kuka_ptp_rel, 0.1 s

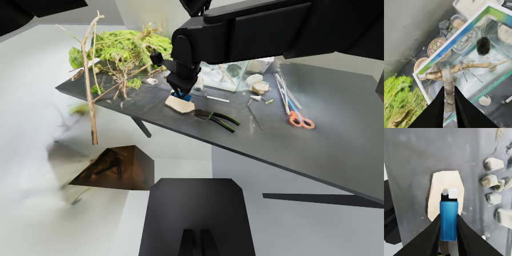R joints -94 12 100 -100 -95 -22 67, 522 64 58, 12 19 -97, 91 -41 3, 21. L joints 100 -21 -91 79 80 1 -57, 705 -6 208, 56 -37 -74, -79 -53 -33, 14. Torso joints 180. Base. Camera 221 24 326, 51 1 -86, 1 -100 0

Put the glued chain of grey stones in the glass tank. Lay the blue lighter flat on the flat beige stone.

R: PTP_REL {A1 0.46, A2 -0.12, A3 0.37, A4 0.21, A5 0.47, A6 -0.04, A7 -0.27}
R: GRIP(15.7)
L: PTP_REL {A1 -0.01, A2 0.02, A3 0.00, A4 -0.14, A5 0.00, A6 -0.09, A7 0.00}
L: GRIP(10.7)
